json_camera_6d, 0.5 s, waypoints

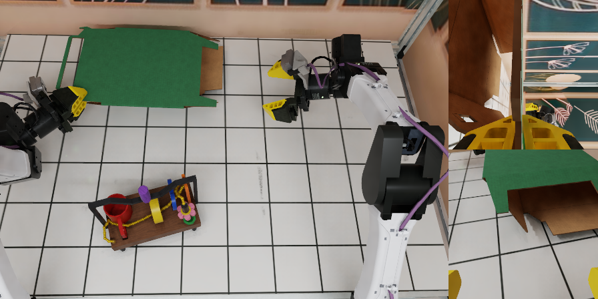R 107 -138 891, -93 1 37, 17 -88 45, 92. L -329 -128 888, 69 -63 35, 5 -44 -90, 3. Camera 859, 5 -44 -90
{"right": {"position": [0.107, -0.138, 0.891], "rotation": [-0.328, -0.480, -0.813, 0.169, -0.877, 0.450], "gripper": 0.092}, "left": {"position": [-0.329, -0.128, 0.888], "rotation": [-0.718, -0.639, 0.274, 0.053, -0.443, -0.895], "gripper": 0.003}}

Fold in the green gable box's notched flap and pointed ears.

{"right": {"position": [0.107, -0.138, 0.891], "rotation": [-0.328, -0.481, -0.813, 0.169, -0.877, 0.451], "gripper": 0.093}, "left": {"position": [-0.328, -0.138, 0.886], "rotation": [-0.721, -0.630, 0.288, 0.042, -0.454, -0.890], "gripper": 0.000}}
